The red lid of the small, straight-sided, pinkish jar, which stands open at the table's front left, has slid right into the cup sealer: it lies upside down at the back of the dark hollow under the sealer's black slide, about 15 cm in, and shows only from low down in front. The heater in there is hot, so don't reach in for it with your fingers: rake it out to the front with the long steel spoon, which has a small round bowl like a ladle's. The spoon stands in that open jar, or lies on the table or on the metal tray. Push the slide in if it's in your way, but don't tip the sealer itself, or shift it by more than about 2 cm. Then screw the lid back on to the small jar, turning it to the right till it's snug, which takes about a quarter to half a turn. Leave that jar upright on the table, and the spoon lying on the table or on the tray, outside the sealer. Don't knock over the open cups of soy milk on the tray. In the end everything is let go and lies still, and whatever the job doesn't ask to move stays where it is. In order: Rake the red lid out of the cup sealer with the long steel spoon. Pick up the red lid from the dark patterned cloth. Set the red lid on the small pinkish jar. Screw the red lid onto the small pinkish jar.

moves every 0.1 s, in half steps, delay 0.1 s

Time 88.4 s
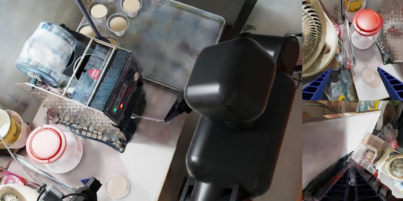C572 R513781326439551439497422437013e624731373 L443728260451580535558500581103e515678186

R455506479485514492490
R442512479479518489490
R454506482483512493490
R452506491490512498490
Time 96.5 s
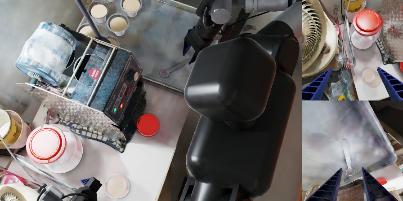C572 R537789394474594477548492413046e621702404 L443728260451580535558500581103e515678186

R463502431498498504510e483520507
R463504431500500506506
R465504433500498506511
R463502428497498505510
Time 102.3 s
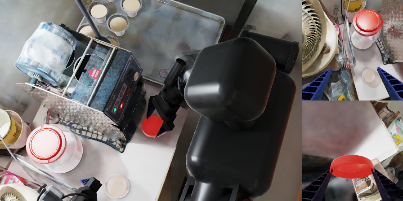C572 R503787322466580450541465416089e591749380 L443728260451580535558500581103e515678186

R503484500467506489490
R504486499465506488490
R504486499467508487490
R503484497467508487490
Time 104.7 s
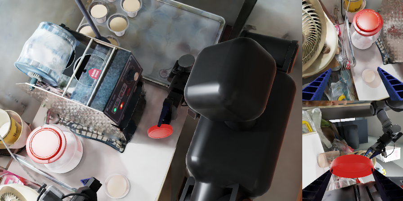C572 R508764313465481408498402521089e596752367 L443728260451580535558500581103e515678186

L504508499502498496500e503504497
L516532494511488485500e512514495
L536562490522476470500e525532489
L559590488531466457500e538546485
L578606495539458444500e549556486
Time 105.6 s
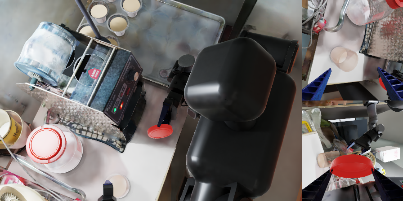C572 R508764313465481408498402521089e596752367 L469758263482580557494441581103e531696183

L628562582558436412500e591574521
L620536594558440412500e590570530
L607514600557444413500e588562540
L589496601553450418500e582554545
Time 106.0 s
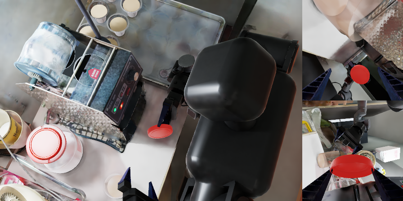C572 R508764313465481408498402521089e596752367 L494769280495557582426443535103e549711188

L571482595550456424500e574546547
L553474584545464433500e562538546
L537474569537472446500e550528541
L524478551527480461500e536520532
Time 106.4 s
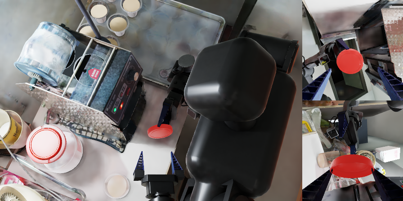C572 R508764313465481408498402521089e596752367 L507764299490528595401484495103e563721197

L514486528516490475500e523510520
L506494510506496489500e509504508
hold
hold
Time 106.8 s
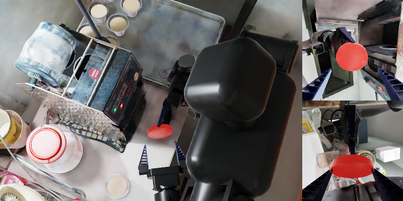C572 R508764313465481408498402521089e596752367 L510762304487521597401500487103e567723201

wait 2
L499502511
L498504525
L498502531
L498500525
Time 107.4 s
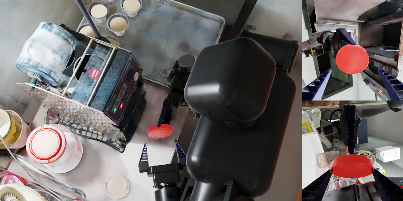C572 R508764313465481408498402521089e596751367 L510763307487521597401501487103e566724201

Re502496517 L498502525
Re502494520 L498502528498500501500
R503504500 L498502528
L497500527
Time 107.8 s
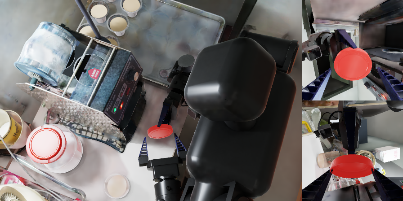C572 R508764313465481408498402521089e596751369 L509764312487522597401501486103e564727202

L496504525
L498502515501500502460
L500500506501500502460
L498500501500500500460
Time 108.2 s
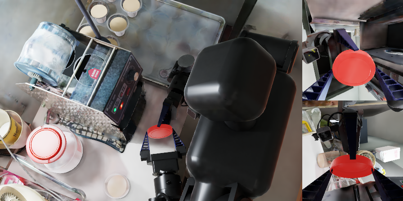C572 R508764313465481408498402521089e596751369 L509764316487521597401500487089e563730203

L497500500500500500460
L497500500500500500460
L497500500500500500460
R501500502500500500515
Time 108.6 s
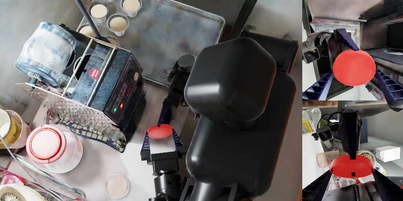C572 R508764313465481408498402521089e596751370 L509764316487521597401500487089e563730204

R501500502500500500515
R500502500500500500511
R498502501e498498513
R498506510e496496517 L494498490497502500490
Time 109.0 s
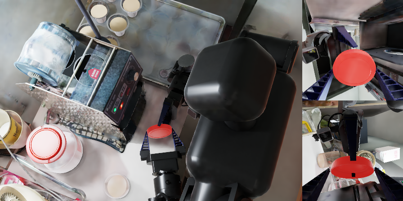C572 R508764313465481408498402521102e596751370 L509764316487521597401501487089e562730203

R495512518500500494500 L487498482494504500490
R494510521 L483494478493504501490
R494510524499502496500 L484494479492504499490
R494512524 L484494479492504499490
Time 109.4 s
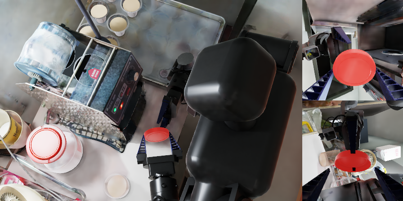C572 R508765316465481408495402522102e595750373 L506764312489526596401501488089e558728200

R496512514498502491500 L480498480489508499490
R495510507495502486500 L477500483485510498490
R496510501495502486500 L477500486482512500490
R499510498495502488500 L481498490484510500490
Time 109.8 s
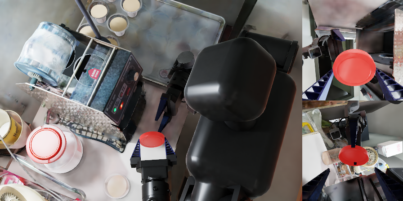C572 R507767318463482409489404524102e595750373 L502764308495535593400503493089e548724194

R499510496497502487500 L481498490486508499490
R499510493494504484500 L478500487485510498490
R499510490494504484500 L477500486483512499490
R501510492495502486500 L478502487484510500490
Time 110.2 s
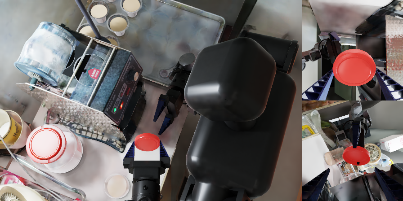C572 R507769317459483410479406528102e597750373 L497764306502546589400505500089e535720190

R499508490497502487500 L480502486483510499490
R499510487495502486500 L478502484482510497490
R501510486494502484500 L475502484482510500490
R499508487495502486500 L478502487485510498490
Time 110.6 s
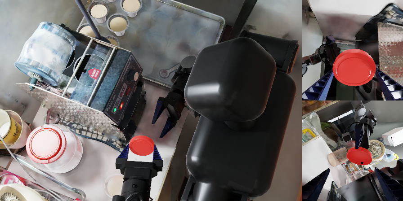C572 R507771315457484411470410531102e599750372 L493765303509556582400507506089e523716189

R499508487497502487500 L480502486485510498490
R499510487495502486500 L478504482482510497490
R499510487494502484500 L478504482482510497490
R499508487495502486500 L481502485485508498490
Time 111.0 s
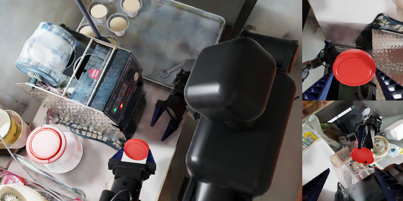C572 R506773313454486412461415535102e600749371 L489765299515566574401510512089e513712190

R500510484494502484500 L483504483483498496490
R500514482493504480500 L480504480480488496490
R500512484494504481500 L487502482482490497490
R500512482494502481500 L488502484483486496490
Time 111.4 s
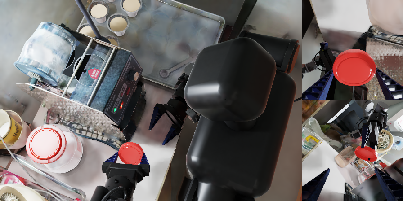C572 R506776310451488414451422539102e602749369 L484766296515574566401514506088e507707191

R498516480491502478500 L486504481480480496490
R501512486494502484500 L491502487486486499490
R500512484494504481500 L492500485485486498490
R501516480492504475500 L487504479480478496490
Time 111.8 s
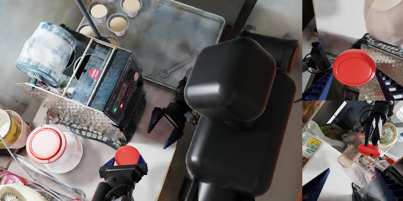C572 R506778307448491415441432543102e603748369 L481766292509581558402517491088e505701191

R504512483493502483500 L491502484486484499490
R502514485495502483500 L494502484486486496490
R501518480493502477500 L487504477479478494490
R504512483494502484500 L490502482485484498490
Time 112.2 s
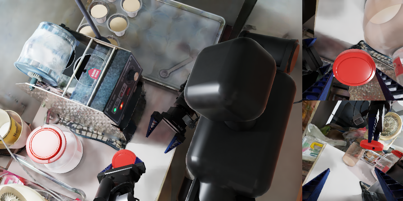C572 R506781304445495417433444548102e605748368 L478767288503588548405518474088e502698192

R501512486494502481500 L492502485486486499490
R500516482492502475500 L489504478480478496490
R501510486495502483500 L491502484485486498490
R501510486495502483500 L490502485485486498490
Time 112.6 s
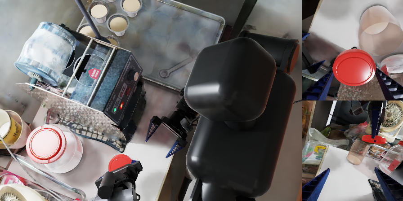C572 R506784300443499418426457552102e605748368 L475767284499593537410516459088e498696194

R498514483494502478500 L487504479480478496490
R500512484494502484500 L490502485486484496490
R495510486494502484500 L490502485486484496490
R491516481491504478500 L487504477480478496490
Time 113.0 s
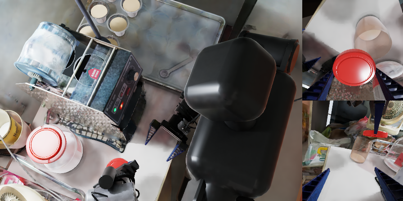C572 R506786297442503419422470555102e605748369 L473768281498597526417513446088e494698197

R494512484495502486500 L488502484485484498490
R492510485495502488500e483504515 L491502489490488498490
R487512485494504487500e478506517 L492502488489488496490
R488516484495502488500 L494502487487488498490
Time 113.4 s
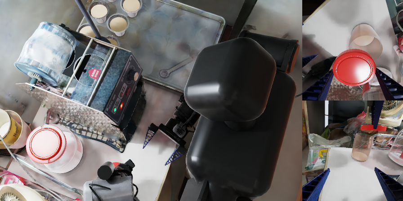C572 R503788294440505420421481558102e602749370 L471768277498599516424508435088e490700200

R492516485495502488500 L494502490490490498490
R491510489495502491500 L495502491493492498490
R491508489498502494500e479504516 L496502493493494498490
R488508492498502494500e476504518 L498502494494496500490
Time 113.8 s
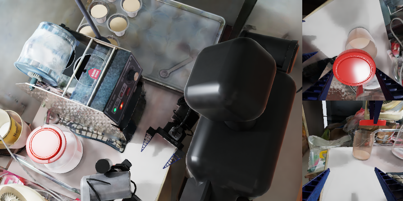C572 R501790292439506421421489560102e599750370 L469768275498600509429505429088e488701203

R493510492499500496500 L498502494496496498490
R492510494497502497500 L498502494496494498490
R491508492496502495500 L499502496496494498490
R490506495e479502516 L500502497e491486505
